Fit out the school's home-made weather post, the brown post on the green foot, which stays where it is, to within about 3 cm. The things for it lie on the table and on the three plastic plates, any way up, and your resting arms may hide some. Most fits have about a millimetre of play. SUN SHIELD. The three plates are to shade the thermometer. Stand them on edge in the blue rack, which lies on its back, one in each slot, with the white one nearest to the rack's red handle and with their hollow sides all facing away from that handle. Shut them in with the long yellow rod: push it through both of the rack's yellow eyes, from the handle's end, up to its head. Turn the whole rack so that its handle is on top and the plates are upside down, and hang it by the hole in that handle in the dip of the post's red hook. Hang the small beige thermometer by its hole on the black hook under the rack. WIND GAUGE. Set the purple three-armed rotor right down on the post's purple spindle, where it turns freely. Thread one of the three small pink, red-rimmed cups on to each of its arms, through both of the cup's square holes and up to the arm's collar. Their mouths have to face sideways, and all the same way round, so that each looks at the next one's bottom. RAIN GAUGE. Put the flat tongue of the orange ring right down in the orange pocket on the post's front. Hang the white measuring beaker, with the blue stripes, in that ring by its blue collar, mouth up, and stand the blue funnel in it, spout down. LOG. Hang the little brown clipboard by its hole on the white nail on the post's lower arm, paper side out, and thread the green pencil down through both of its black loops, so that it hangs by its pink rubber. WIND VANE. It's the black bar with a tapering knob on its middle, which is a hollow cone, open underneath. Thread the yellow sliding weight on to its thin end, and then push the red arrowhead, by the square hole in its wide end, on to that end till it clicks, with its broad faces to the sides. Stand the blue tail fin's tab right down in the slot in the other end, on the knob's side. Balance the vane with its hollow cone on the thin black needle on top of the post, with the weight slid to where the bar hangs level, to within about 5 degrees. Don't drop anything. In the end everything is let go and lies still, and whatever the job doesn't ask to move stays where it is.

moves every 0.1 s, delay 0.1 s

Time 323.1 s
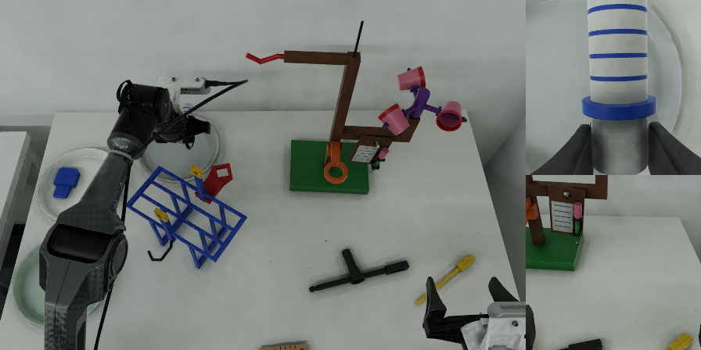C560 R575675302503534594600497498087 L461703389509593535599495486027

L515481500508520515490
L515481500508520515490
L514482501508519516490
L514481501508519516490
L515480500509519517490
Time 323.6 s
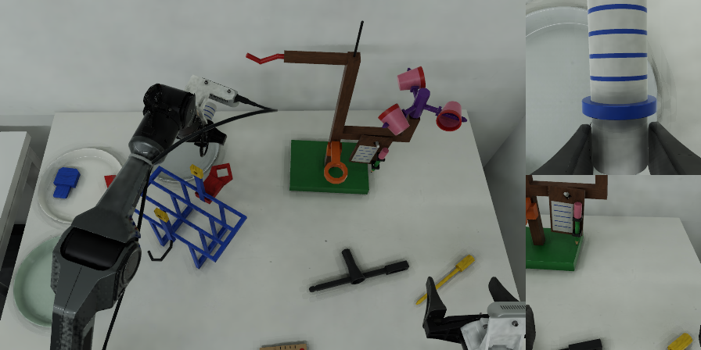C560 R575675302503534594600497498087 L468699388503592539590514460027

L515479500509519517490
L515478500509519517490
L514480500509519517490
L513480499508518518490
L513480499508518519490
